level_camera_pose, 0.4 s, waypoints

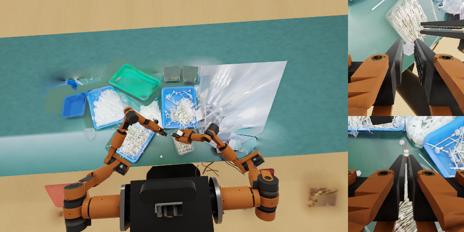R -18 1301 292, -55 80 23, 46 6 89, 3. L -84 1276 296, 55 81 -20, 76 -59 -28, 13. Camera 1447, -1 95 31, 100 1 0
R496825323445580523546506589003 L479819324555581480576441472013

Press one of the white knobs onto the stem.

R494821324433571521530500595000 L480813327566572478569430479006
